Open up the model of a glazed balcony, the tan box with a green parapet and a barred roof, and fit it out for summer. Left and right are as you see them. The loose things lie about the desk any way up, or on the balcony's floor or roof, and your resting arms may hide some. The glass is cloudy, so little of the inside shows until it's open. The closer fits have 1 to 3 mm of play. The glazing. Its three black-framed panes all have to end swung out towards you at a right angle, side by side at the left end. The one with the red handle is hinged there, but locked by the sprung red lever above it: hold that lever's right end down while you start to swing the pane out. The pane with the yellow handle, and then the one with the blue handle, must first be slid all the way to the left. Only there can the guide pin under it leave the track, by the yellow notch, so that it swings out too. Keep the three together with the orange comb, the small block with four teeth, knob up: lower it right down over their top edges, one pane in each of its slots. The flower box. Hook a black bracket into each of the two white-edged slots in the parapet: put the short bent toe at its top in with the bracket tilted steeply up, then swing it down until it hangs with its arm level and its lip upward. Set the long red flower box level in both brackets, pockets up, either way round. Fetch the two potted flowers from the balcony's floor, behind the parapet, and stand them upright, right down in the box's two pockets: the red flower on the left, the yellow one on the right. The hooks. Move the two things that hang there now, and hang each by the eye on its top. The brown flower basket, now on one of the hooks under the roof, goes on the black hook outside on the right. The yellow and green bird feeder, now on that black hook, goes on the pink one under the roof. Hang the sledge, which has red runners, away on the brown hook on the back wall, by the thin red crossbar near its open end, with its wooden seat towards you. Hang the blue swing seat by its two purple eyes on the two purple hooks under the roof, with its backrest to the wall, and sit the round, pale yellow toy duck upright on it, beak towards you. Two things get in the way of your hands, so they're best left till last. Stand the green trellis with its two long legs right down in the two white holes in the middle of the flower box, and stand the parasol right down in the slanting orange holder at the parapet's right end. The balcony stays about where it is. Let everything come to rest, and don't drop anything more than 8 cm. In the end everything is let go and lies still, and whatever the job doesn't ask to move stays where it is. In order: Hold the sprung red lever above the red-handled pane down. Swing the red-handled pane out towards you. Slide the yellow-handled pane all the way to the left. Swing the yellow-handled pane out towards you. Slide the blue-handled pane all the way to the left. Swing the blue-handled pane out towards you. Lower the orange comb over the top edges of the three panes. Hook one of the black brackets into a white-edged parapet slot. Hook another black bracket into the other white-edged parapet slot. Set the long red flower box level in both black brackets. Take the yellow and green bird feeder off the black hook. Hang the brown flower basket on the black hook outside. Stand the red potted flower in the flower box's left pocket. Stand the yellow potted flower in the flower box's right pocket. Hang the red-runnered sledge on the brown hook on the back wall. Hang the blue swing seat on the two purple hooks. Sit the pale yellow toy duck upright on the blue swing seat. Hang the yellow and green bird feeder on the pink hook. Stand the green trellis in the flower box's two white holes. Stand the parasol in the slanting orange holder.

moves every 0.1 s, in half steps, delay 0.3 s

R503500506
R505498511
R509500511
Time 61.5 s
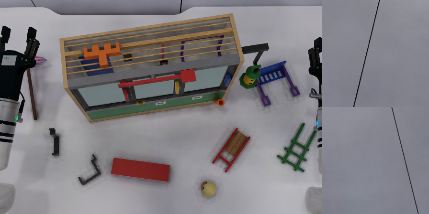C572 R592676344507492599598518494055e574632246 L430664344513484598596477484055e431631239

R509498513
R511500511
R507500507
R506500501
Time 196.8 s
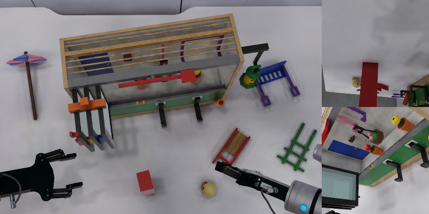C572 R531684278421546541554584508016e617597245 L460685275588540525470508595054e401602247

R453500450494498536500 L450492529495500509500
R446500444494496540500 L472494517497500508500
R447498452494496538500 L491496507
R460498465495498524500
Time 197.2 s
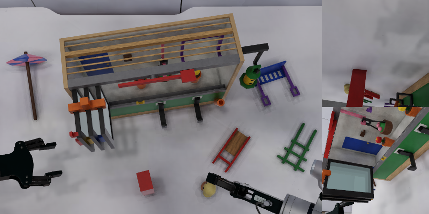C572 R525684271414532540537593506016e613607242 L449684281584548523468511594054e400597249

R465498474498496520500
R470498479496496520500
R466498478498496518500
R472498481498498516500
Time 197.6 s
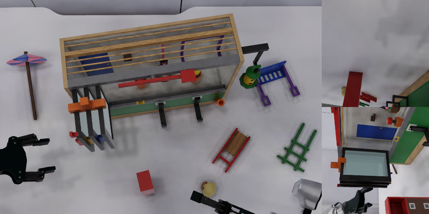C572 R518684263408515537517599503016e605620237 L446683282583550523468510594054e400596250

R481500488499498510500
R483500492499498506500
R484498498497498506500
R482498498497498506500
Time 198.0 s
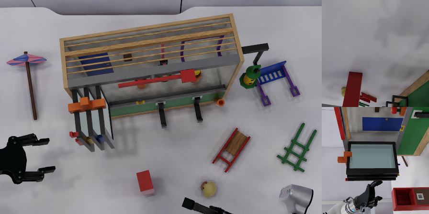C572 R513684260407505535506600501016e599627234 L446683282583550523468510594054e400596250

R480498498499498506500
R480498498499498506500
R484500498
R490500499
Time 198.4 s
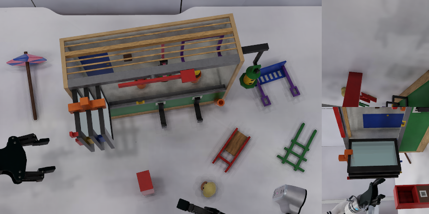C572 R511684260406502534503600500016e595629234 L446683282583550523468510594054e400596250

R496500500
hold
hold
hold
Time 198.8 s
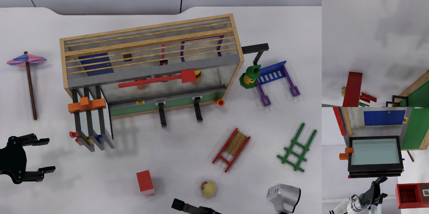C572 R509684260406501534501600500016e593631233 L446683282583550523468510594054e400596250

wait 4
R496500504
R491500509
R481500524500500500507
R474500535500502502507
R467500543502502500506
R463500544
R468498533
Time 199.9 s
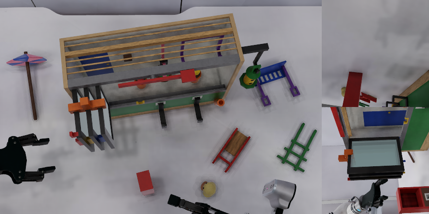C572 R506684263406500534500600499020e591631235 L446683282583550523468510594054e400596250

R474500519
R477502509
R477500509
R481500508
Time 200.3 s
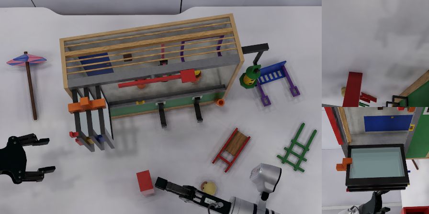C572 R500684270406500534500600500023e587632238 L446683282583550523468510594054e400596250

R483500506
R490500503
R496500502
R500500502500500500477
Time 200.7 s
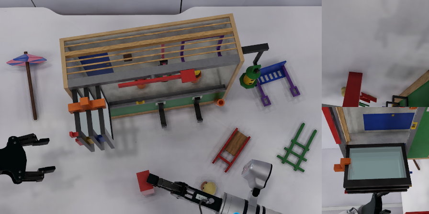C572 R496684271406500534500600500023e585632239 L446683282583550523468510594054e400596250

R502500502500500500477
R500500502500500500487
hold
hold
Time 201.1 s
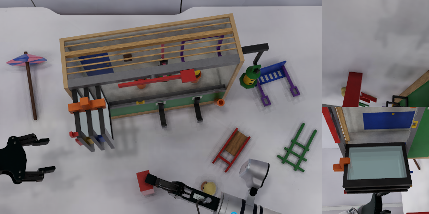C572 R495684272406500534500600500008e585632240 L446683282583550523468510594054e400596250

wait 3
R500486500
R500474500
R506466503
R508464505
R508478503
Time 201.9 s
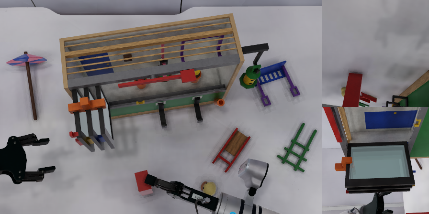C572 R494682271406500534499600500003e586631241 L446683282583550523468510594054e400596250

R508494503
R506502503
hold
Re505502491
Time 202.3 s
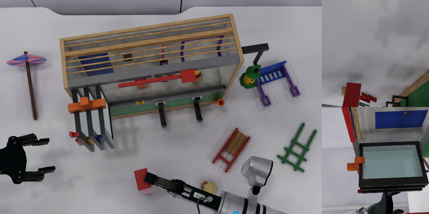C572 R495677272406500534499600500003e592627244 L446683282583550523468510594054e400596250

Re505502491
R503506494
hold
hold
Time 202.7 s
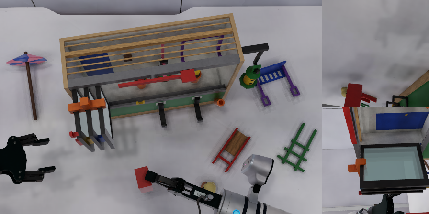C572 R495676272406500534500600500003e592627243 L446683282583550523468510594054e400596250

hold
hold
hold
hold
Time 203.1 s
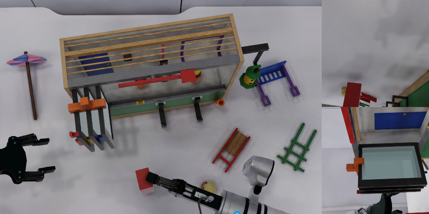C572 R495677272406500534500600500003e593627243 L446683282583550523468510594054e400596250

Re511506473
Re520514446
R505508491e518518430
R505508494e511516437
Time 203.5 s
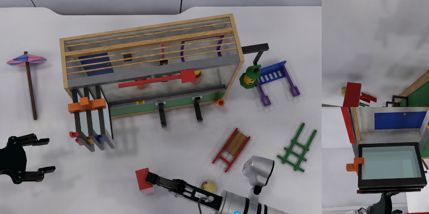C572 R495676272406499534499600500003e593627241 L446683282583550523468510594054e400596250

R506514497
R509518507492506497498
R512512519494508497498
R509508511
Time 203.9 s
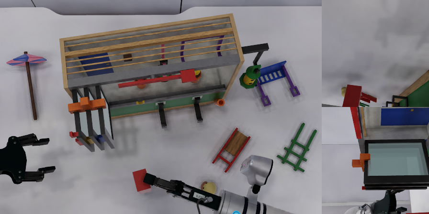C572 R494675270405498532499600502003e595630233 L446683282583550523468510594054e400596250

R504504502
hold
hold
hold
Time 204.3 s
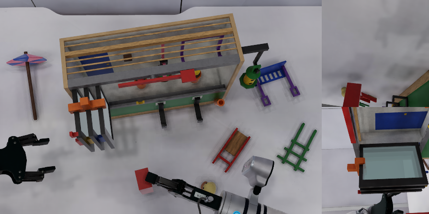C572 R495677272406500534500600500003e596630231 L446683282583550523468510594054e400596250

hold
hold
hold
R498492518500500496498
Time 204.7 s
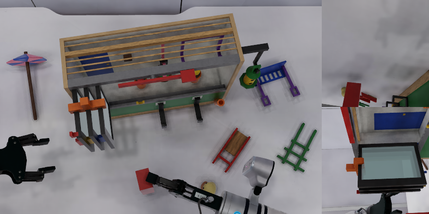C572 R495677272406500535500600500003e596630230 L446683282583550523468510594054e400596250

R498484536503498492498
R504496557504500478498
R509516567504502466498
R513524564502500462498
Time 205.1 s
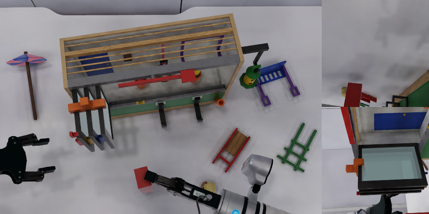C572 R494676274406501534501600500003e597629231 L446683282583550523468510594054e400596250

R516526556502498460498
R517522546502498460498
R518520540501498460498
R518518534501496460498
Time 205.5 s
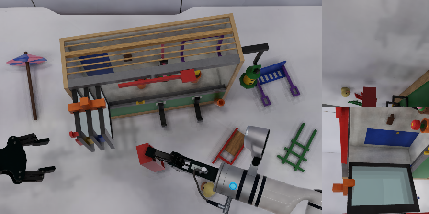C572 R495679286409521535523597501003e603622239 L446683282583550523468510594054e400596250

R517514530502496460498
R517510526503496458498
R516508522502494460498
R514506520504494460498
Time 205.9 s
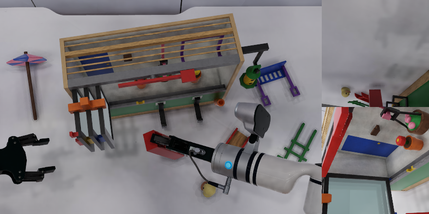C572 R498683293418546533549587501003e605613248 L446683282583550523468510594054e400596250

R512506517504494460498
R506504515506494460498
R506504517508494461498
R499506512510494463498
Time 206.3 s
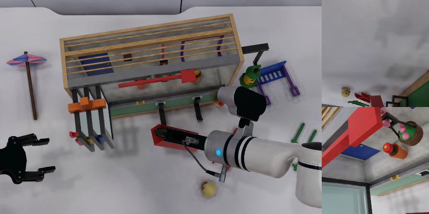C572 R501686296433567531571570504003e601604259 L446683282583550523468510594054e400596250

R495508511512494463498
R491510511516494464498
R488512513516496464498
R484516516518496464498
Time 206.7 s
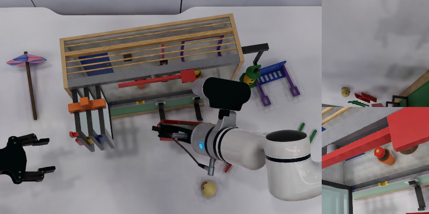C572 R503688299453581534588547509003e590598270 L446683282583550523468510594054e400596250

R480518518520496466498
R478520516519496472498
R478520516517496478498
R484518514514498481498
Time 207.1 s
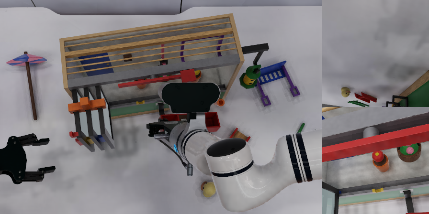C572 R502691303474586543597522514003e571598275 L446683282583550523468510594054e400596250

R489508507507498489498
R491508505505498494498
R497508512504500496498
R497510512504500496498
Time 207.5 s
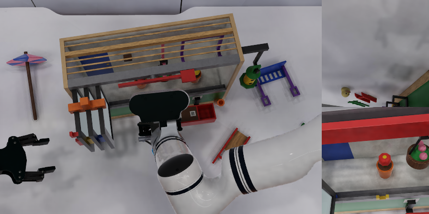C572 R499694306486584552598506517003e556601274 L446683282583550523468510594054e400596250

R495510509506500497498
R495510509506500497498
R493510507504498496498
R497504508
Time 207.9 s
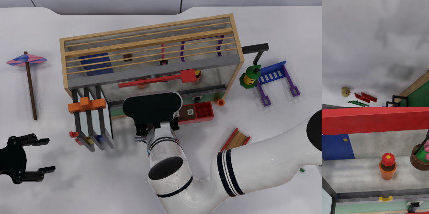C572 R498696307488583554598503517003e553602273 L446683282583550523468510594054e400596250

hold
R500498504
R500498504
hold
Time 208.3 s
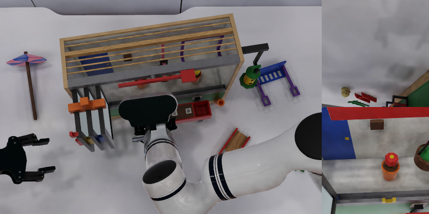C572 R497698308489582556598501518003e551604272 L446683282583550523468510594054e400596250

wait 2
R499504506
R499506508
R499510506
R500512502
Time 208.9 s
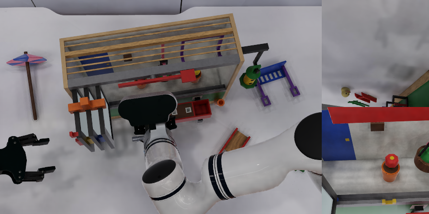C572 R497698309489582556598500518003e550604272 L446683282583550523468510594054e400596250

R500512500
R500512500
R500514500
R500514500
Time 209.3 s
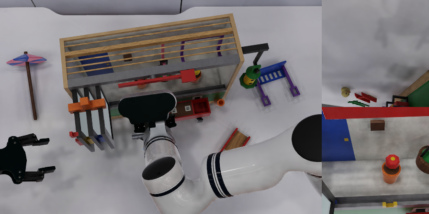C572 R497700310489582556598500518003e550604271 L446683282583550523468510594054e400596250

R500514500
R500514500
R500508500e492496499
Re494494501
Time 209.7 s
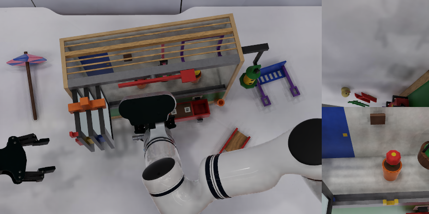C572 R497702310489582556598500518003e549606270 L446683282583550523468510594054e400596250

hold
hold
hold
R502500500500502500514
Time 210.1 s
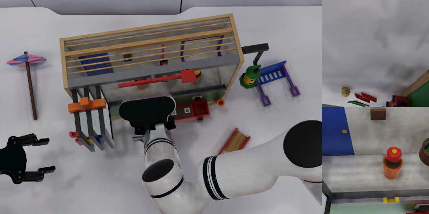C572 R497703310489582556598500518003e549606270 L446683282583550523468510594054e400596250

R502500500500502500514
R500500500500500500512
hold
hold
hold
